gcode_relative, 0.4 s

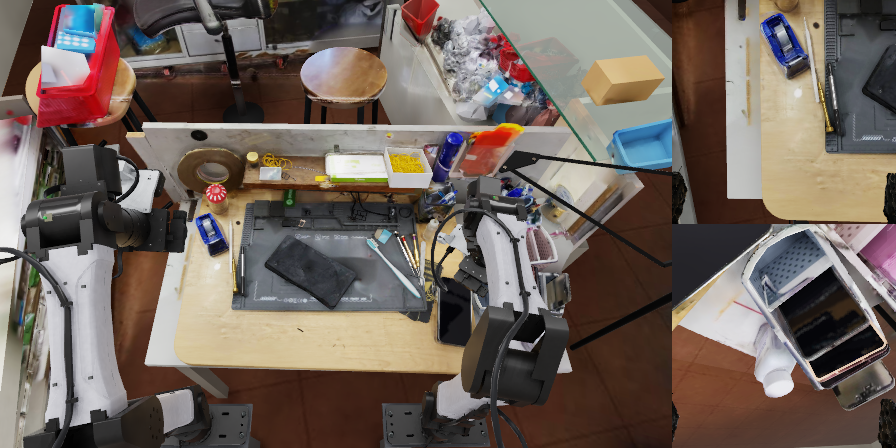R 269 -363 158, -4 -43 -90, 71 -65 28, 94. L 274 279 313, 47 0 -89, -3 -100 -2, 94. Camera -88 -15 932, 52 -2 -85, -1 -100 2

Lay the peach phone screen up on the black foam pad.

T1 G91 G1 X3.1 Y-24.4 Z-21.9 A-6.5 B10.5 C8.6 S94.0
